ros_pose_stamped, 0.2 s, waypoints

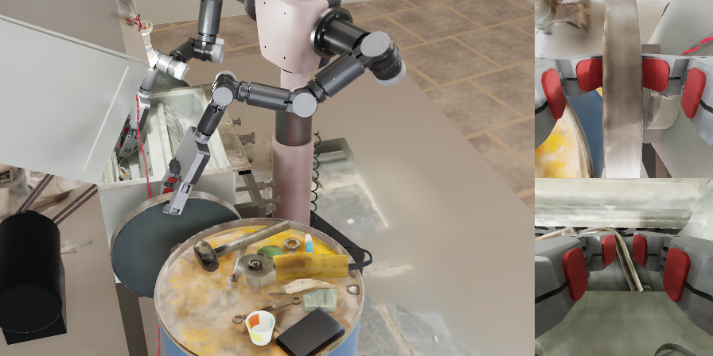R 516 -391 -92, 35 -19 -92, -42 -91 3, 24. L 653 169 74, 42 -20 -89, -42 -91 1, 12. Base. Head -10 60. Camera 1365 1571 1378, -49 -62 -61, -78 62 0
right_pose: {position: {x: 0.5159, y: -0.3911, z: -0.0918}, orientation: {x: 0.957, y: -0.209, z: 0.193, w: 0.057}}
right_gripper: {position: 0.0241}
left_pose: {position: {x: 0.6530, y: 0.1692, z: 0.0741}, orientation: {x: 0.948, y: -0.207, z: 0.233, w: 0.054}}
left_gripper: {position: 0.0117}
base: {forward: 0.0000, left: 0.0000, turn_left: 0.000}
head: {pan: -0.172, tilt: 1.047}

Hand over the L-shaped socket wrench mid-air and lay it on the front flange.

right_pose: {position: {x: 0.5184, y: -0.3937, z: -0.0978}, orientation: {x: 0.957, y: -0.209, z: 0.193, w: 0.056}}
right_gripper: {position: 0.0239}
left_pose: {position: {x: 0.6535, y: 0.1689, z: 0.0748}, orientation: {x: 0.948, y: -0.207, z: 0.235, w: 0.054}}
left_gripper: {position: 0.0104}
